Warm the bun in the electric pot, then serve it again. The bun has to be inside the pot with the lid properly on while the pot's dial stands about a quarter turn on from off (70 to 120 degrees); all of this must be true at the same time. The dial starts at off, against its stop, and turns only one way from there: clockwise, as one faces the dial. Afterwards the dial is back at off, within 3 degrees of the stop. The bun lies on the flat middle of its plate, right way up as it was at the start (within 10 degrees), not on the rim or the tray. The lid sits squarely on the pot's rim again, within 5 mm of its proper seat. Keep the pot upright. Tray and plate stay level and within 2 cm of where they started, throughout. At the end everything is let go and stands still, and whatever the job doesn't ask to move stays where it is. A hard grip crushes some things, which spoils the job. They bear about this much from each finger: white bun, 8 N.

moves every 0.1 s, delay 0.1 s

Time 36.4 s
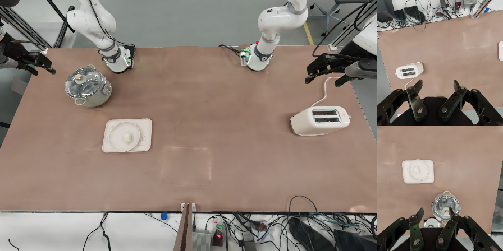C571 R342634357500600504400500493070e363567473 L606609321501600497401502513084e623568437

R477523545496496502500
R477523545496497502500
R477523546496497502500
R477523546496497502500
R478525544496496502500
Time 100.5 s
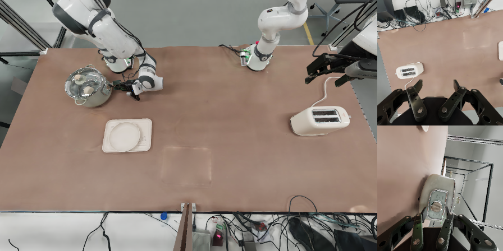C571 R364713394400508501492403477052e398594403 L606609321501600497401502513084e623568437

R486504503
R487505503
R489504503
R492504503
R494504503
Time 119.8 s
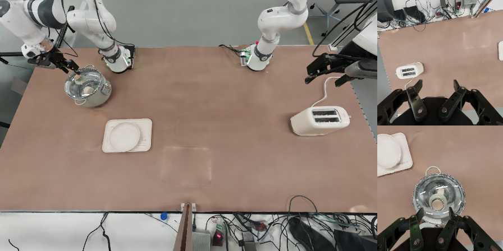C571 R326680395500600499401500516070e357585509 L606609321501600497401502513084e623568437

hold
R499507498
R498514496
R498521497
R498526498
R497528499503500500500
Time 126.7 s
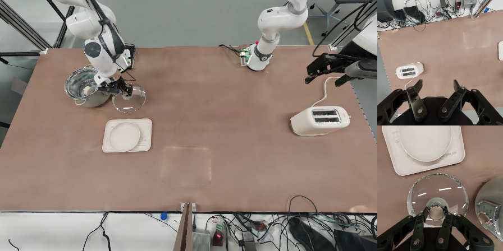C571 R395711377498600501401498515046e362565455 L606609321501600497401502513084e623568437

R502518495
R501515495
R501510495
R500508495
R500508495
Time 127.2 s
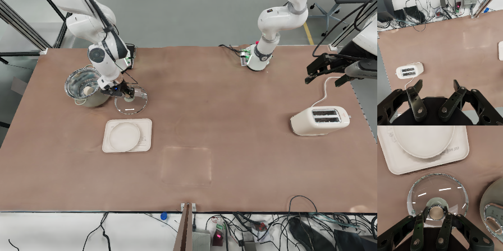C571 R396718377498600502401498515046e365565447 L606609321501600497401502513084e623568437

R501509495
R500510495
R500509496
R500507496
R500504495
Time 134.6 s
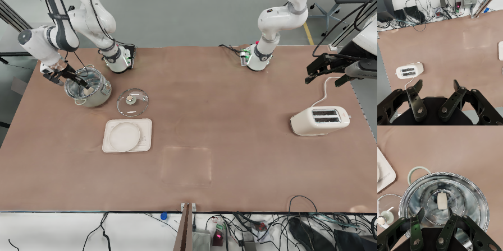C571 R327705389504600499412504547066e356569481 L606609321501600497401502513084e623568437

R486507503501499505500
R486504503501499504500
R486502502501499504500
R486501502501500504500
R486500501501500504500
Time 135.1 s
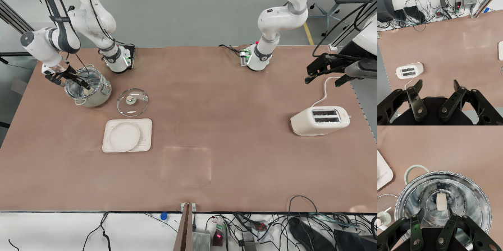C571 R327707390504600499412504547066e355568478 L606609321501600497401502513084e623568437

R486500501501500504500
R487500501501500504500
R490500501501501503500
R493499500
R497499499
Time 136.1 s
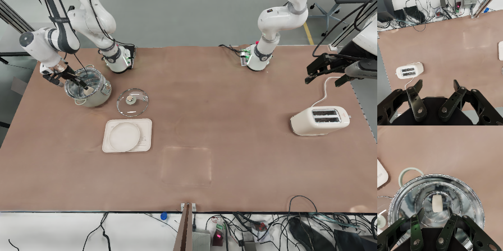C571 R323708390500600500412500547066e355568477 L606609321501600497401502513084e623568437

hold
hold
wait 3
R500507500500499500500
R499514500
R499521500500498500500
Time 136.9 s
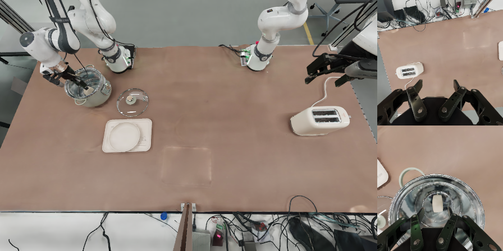C571 R323708390500600500412500547066e355568476 L606609321501600497401502513084e623568437

R499527500
R499530501
R500530501
R500528501
R500525500
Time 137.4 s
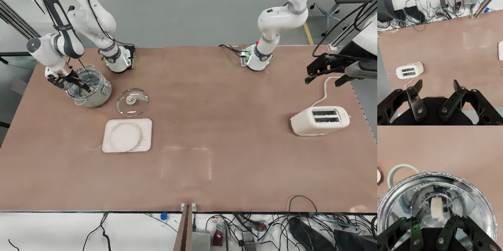C571 R323716390499600501412499547066e353566465 L606609321501600497401502513084e623568437

R500517500
R500510500
R500505499
R500501498498499498500
R500500497498499498500
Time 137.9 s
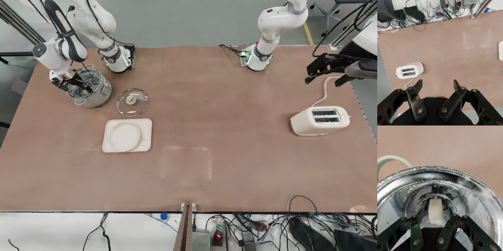C571 R323721391498600502411498546066e352565456 L606609321501600497401502513084e623568437

R500500498
R501500499499499499468
R501500499499499499468
R501500499499500499469
R501500500500500500486
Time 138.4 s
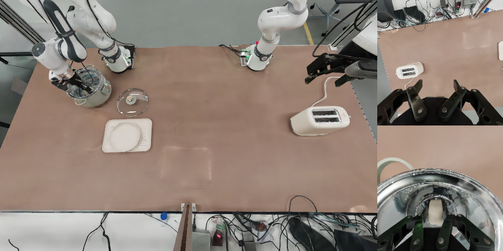C571 R322721390500600500411500545041e351565456 L606609321501600497401502513084e623568437

hold
hold
hold
hold
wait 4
R500493502
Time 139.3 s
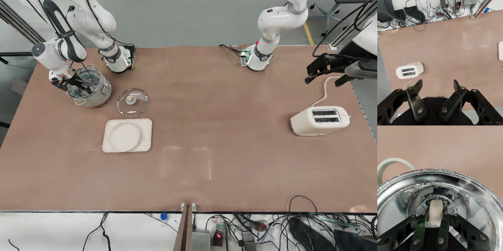C571 R323721389500600500410500545033e352565457 L606609321501600497401502513084e623568437

R499487502
R499473502
R498459502
R497446500
R498439500
R498445501497501500500
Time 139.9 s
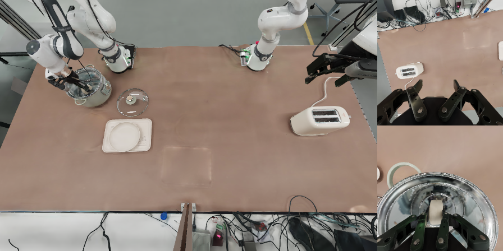C571 R323713390500600503410499544033e353566466 L606609321501600497401502513084e623568437

R498454502497501501500
R498470503
R498483504e502510528
R497491504e500506516
R497495505
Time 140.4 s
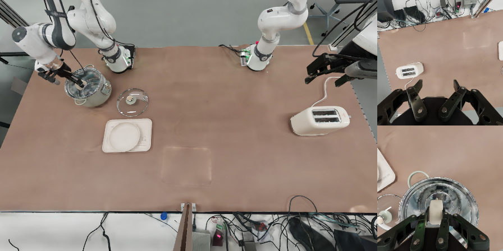C571 R323701389501600500411501545033e356570483 L606609321501600497401502513084e623568437

R498496504
R498496504
R499496503
R500495501
R501496500
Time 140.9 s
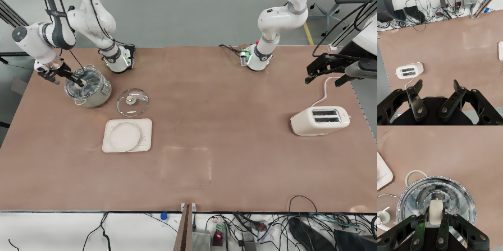C571 R322701390500600501411499545033e356570484 L606609321501600497401502513084e623568437

R502497499
R502499499
R502501499
R502502500
R502502500
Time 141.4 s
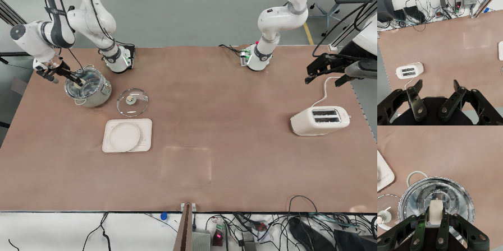C571 R322699390500600500411500545033e356571487 L606609321501600497401502513084e623568437

R501502500
hold
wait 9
R501491498500499500500
R502480496500497500500
R511474486500495500500
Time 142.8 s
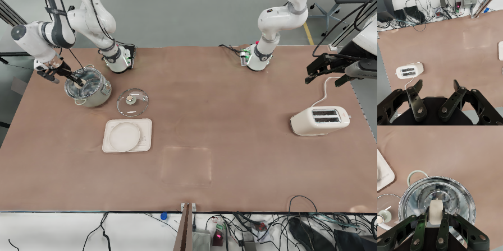C571 R323699390500600500411500545033e356571487 L606609321501600497401502513084e623568437

R520468476500494500500
R528467470499493499500
R535475466499494498500
R538483464500494497500
R539490464501494497500
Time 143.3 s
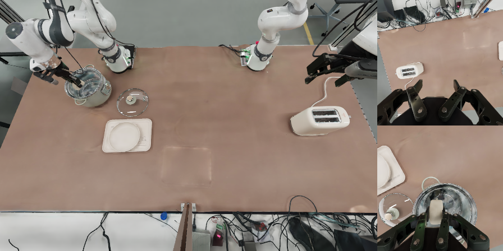C571 R329691381497600499407498538033e354571486 L606609321501600497401502513084e623568437

R530496472502496497500
R529501470503496498500
R529505466503496498500
R533506460502495498500
R527506466501496498500
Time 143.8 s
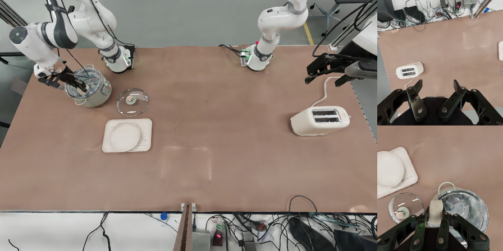C571 R340690371498600499405499530033e351569479 L606609321501600497401502513084e623568437

R528508465501496498500
R530510463501496498500
R534510460501496498500
R528509466501496498500
R529511464502496498500
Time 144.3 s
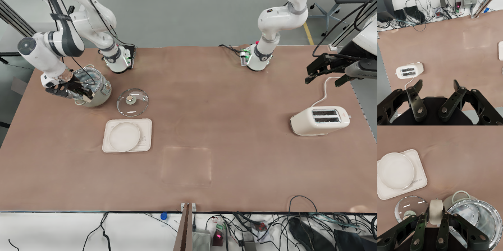C571 R350692360498600499403499524033e352566465 L606609321501600497401502513084e623568437

R530512463501496498500
R533513459501495498500
R528512466501495498500
R529514465501494498500
R530515463501494497500
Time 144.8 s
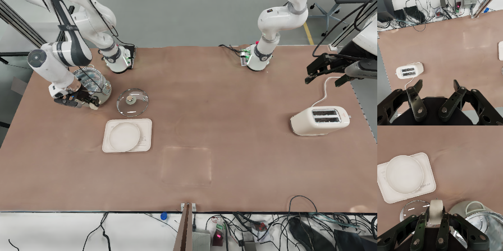C571 R359696349497600499402498519033e357565450 L606609321501600497401502513084e623568437

R533516460501492497500
R527514466501493497500
R528516465501493498500
R530517463501493497500
R534518460501492497500
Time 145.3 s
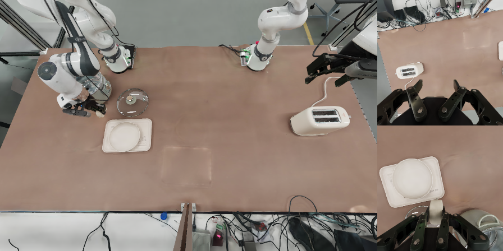C571 R368700339497600500401497513033e363567437 L606609321501600497401502513084e623568437

R529515466500493497500
R529518465500493497500
R531520464501493497500
R533522462501492497500
R528520468501493497500
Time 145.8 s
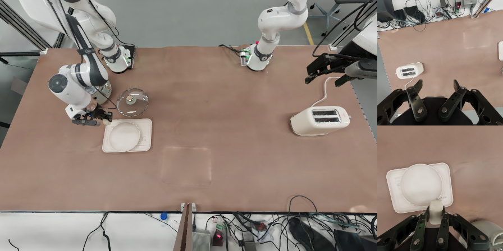C571 R378704328497600500400497506033e369570426 L606609321501600497401502513084e623568437

R529525468501493497500
R529529468501493496500
R531532466501492496500
R526527471500493496500
R522532474500494497500
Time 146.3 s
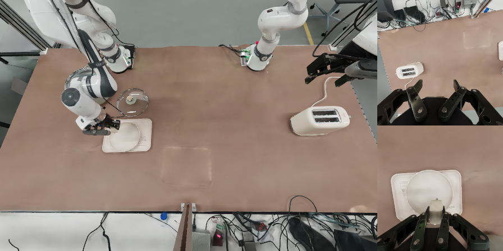C571 R387712318497600500400497499033e376577415 L606609321501600497401502513084e623568437

R519534479500494496500
R517534482501494496500
R515530485501494496500
R511527488501496496500
R509523490500497495500
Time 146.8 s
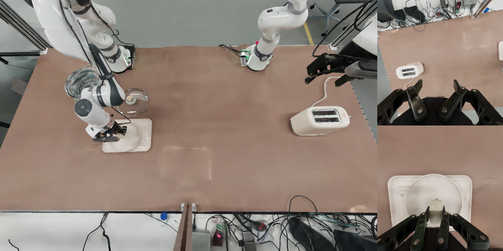C571 R391722313496600500400496493033e380583407 L606609321501600497401502513084e623568437

R507520493500497495500
R506517494500497495500
R505515495501498495500
R505515495501499495500
R505515495501499495500
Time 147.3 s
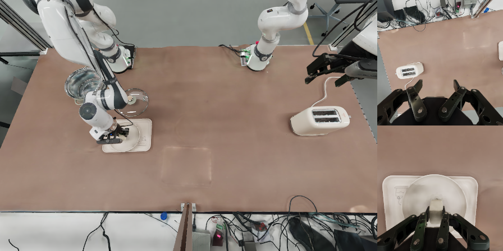C571 R392727312496600500400496491033e382586403 L606609321501600497401502513084e623568437

R505516495500499495500
R506513495500498495500
R506511496500498495500
R505508496501499495500
R505506496501499495500
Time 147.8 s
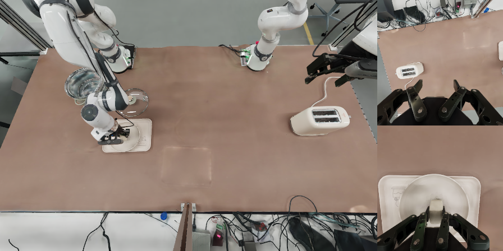C571 R392729312496600500400496491033e382588402 L606609321501600497401502513084e623568437

R505506496501499495536
R505506497501499495536
R504506497501499496535
R502505498500499498522
R501503499500499499510
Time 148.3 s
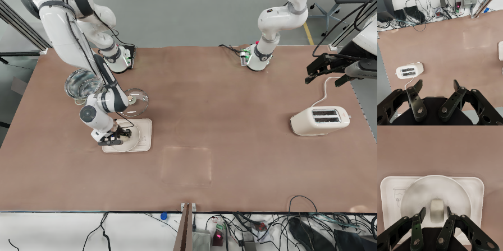C571 R393730311499600500400499491065e381588401 L606609321501600497401502513084e623568437

hold
R502499500
hold
hold
hold
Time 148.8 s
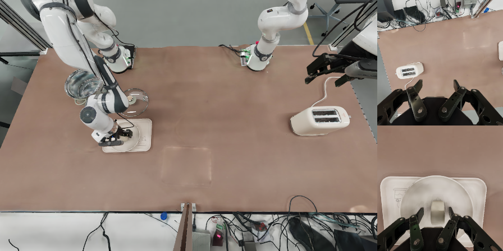C571 R393731310500600500400500490070e381589400 L606609321501600497401502513084e623568437

hold
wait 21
R500490500
R500481500
R500465505
R500453513
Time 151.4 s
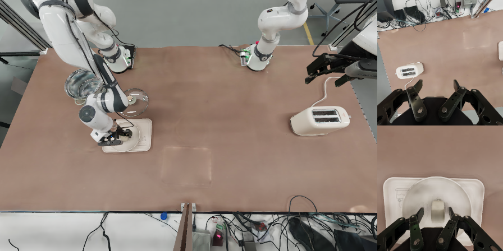C571 R393729310500600499400500490070e381587402 L606609321501600497401502513084e623568437

R500448534
R499448552502499501500
R498460562
R497471564
R496479561501500503500
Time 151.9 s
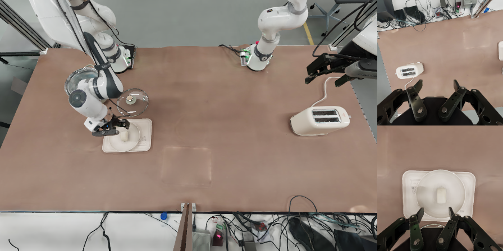C571 R395712321502600499401502489070e377577415 L606609321501600497401502513084e623568437

R495487543501500503500
R495489538
R496489537499501503500
R497488540498501503500
R498489532498501503500
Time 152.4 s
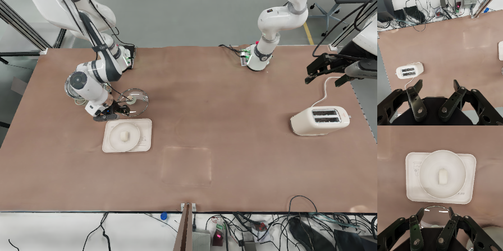C571 R395708339502600502401502488070e371569429 L606609321501600497401502513084e623568437

R498487534498501502500
R498487536498501502500
R499487541497500502500
R499488532497500502500
R500489534497501502500
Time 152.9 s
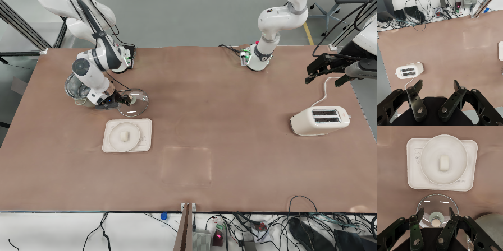C571 R396706354502600503401502487070e366566441 L606609321501600497401502513084e623568437

R499491536497501502500
R499493539497501503500
R499494531497501503500
R499500525497501502500
R499505518496501502500
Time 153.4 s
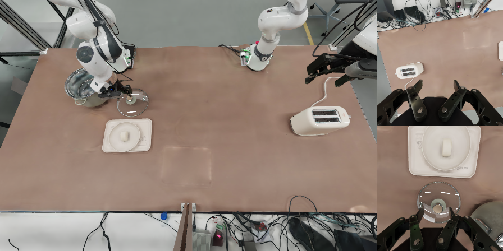C571 R396706369502600503401502486070e361565452 L606609321501600497401502513084e623568437

R499509514497501502500
R499509511497501503500
R500507507497501503500
R500505501497501503500
R500505497497501502500
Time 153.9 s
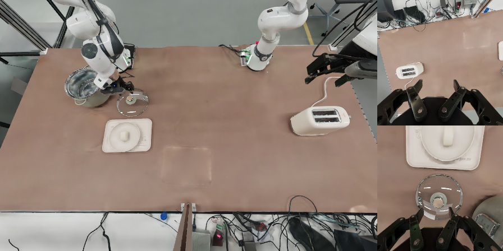C571 R396710377502600503401502486070e359565455 L606609321501600497401502513084e623568437

R500505494497501502500
R500506493498501502500
R501508492498501503500
R501508491498501503500
R501507491499501503500
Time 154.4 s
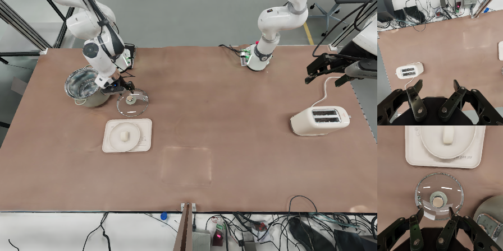C571 R396712378502600501401502486070e360565455 L606609321501600497401502513084e623568437

R501505491499501503500
R501503490
R502502490
R502501490
R502501490
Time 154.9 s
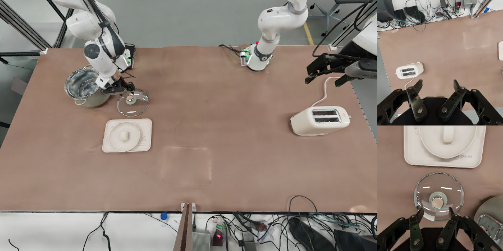C571 R396714378502600501401502486070e361565453 L606609321501600497401502513084e623568437

R501501492
R501501494
R499501497
hold
R498499500
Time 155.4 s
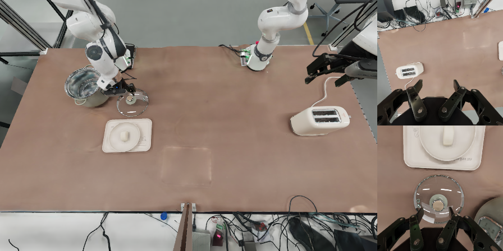C571 R397714376500600500401500487070e362565451 L606609321501600497401502513084e623568437

R498498500
R498498500
R498498500
R498498500
R498498500
R499498501
R499498501
R500498501
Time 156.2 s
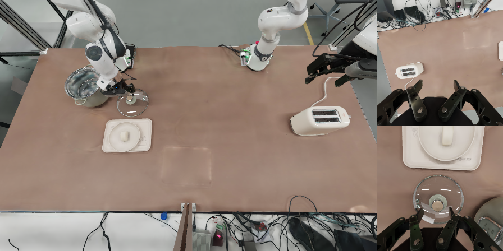C571 R396714376499600500401500487070e362565450 L606609321501600497401502513084e623568437

R500498501
R500498501
R500498501
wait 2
R499500502
R499501503
R499501503
R499501502
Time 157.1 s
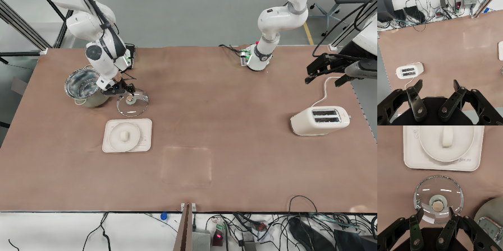C571 R396714376500600500401500487070e362565451 L606609321501600497401502513084e623568437

hold
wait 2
R499507500
R499514500
R499521499
R499527498
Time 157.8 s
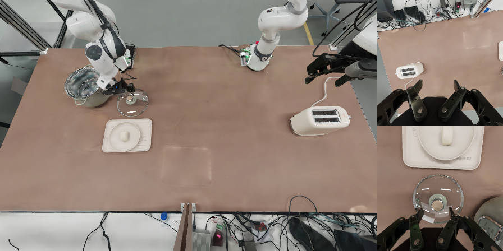C571 R396715377500600500401500487070e362565450 L606609321501600497401502513084e623568437

R500531496
R500533496
R501527495
R501520495
R502513494
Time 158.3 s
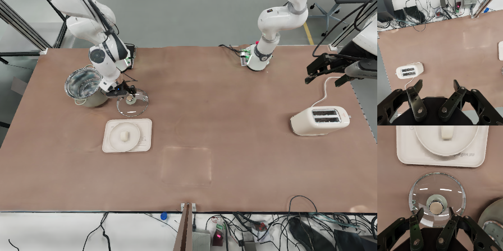C571 R395721378499600500401499487070e366565444 L606609321501600497401502513084e623568437

R503509493
R504507492500499499478
R504507493500499499478
R503507494501500499480
R502507496501500500495
